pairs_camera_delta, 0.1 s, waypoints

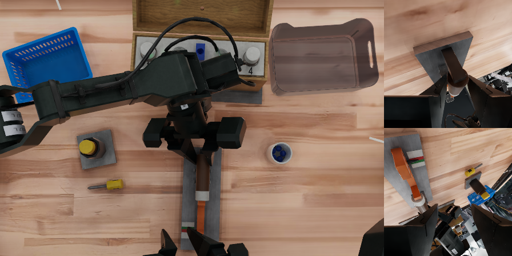R -24 182 717, -38 -52 77, -89 -2 -45, 44. L 20 62 803, 26 74 62, 93 0 -38, 26. Camera 858, 0 -11 -99

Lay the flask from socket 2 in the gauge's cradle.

R: position x=+0 y=+0 z=+0 rotation rx=+0.0 ry=+0.0 rz=-0.1 grip=+1 | L: position x=+0 y=-1 z=+0 rotation rx=+0.9 ry=-0.2 rz=+0.1 grip=+18
